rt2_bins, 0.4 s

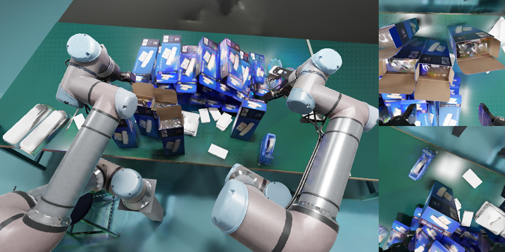R 387 -287 543, 30 10 -95, -38 93 -2, 88. L 370 374 598, 46 4 -89, -1 100 3, 87. Camera -194 46 1226, 51 3 -86, 9 -100 2

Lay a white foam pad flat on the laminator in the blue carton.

0 107 200 81 110 160 219 0 128 128 128 128 128 128 1
